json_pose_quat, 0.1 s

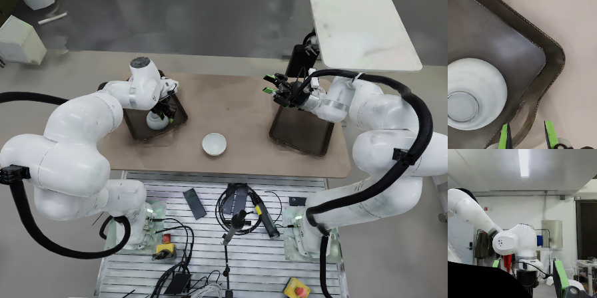R 420 -134 353, 0 91 42, 100 0 0, 57. L 407 291 99, -1 -7 -100, -30 -95 7, 37. Camera -208 14 1062, 44 0 -90, 4 -100 2
{"right": {"position": [0.420, -0.134, 0.353], "rotation": [0.597, -0.380, -0.379, -0.597], "gripper": 0.057}, "left": {"position": [0.407, 0.291, 0.099], "rotation": [0.037, 0.988, -0.152, -0.001], "gripper": 0.037}}

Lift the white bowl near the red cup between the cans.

{"right": {"gripper": 0.056}, "left": {"position": [0.388, 0.263, 0.097], "rotation": [0.051, 0.991, -0.126, -0.002], "gripper": 0.030}}
